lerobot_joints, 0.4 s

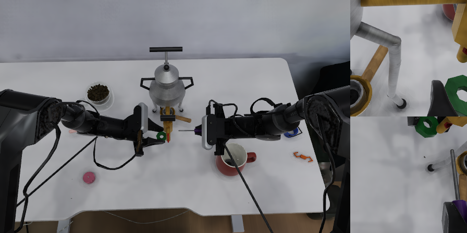R joints 13 126 -49 -65 -36 -12, 354 -93 129, 32 64 -70, 92 -2 39, 11. L joints -13 145 -71 85 -55 -20, 356 27 94, 4 -86 -50, -100 -3 -2, 33. Camera -1 0 850, 49 -2 -87, -4 -100 1
{"right_j1.pos": 13.0, "right_j2.pos": 126.0, "right_j3.pos": -48.6, "right_j4.pos": -65.3, "right_j5.pos": -35.8, "right_j6.pos": -12.3, "right_grip.pos": 11, "left_j1.pos": -12.7, "left_j2.pos": 145.4, "left_j3.pos": -70.9, "left_j4.pos": 84.9, "left_j5.pos": -54.8, "left_j6.pos": -19.6, "left_grip.pos": 33}

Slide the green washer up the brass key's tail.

{"right_j1.pos": 13.0, "right_j2.pos": 126.0, "right_j3.pos": -48.6, "right_j4.pos": -65.3, "right_j5.pos": -35.8, "right_j6.pos": -12.3, "right_grip.pos": 0, "left_j1.pos": -14.9, "left_j2.pos": 145.6, "left_j3.pos": -72.5, "left_j4.pos": 83.5, "left_j5.pos": -55.3, "left_j6.pos": -21.6, "left_grip.pos": 0}
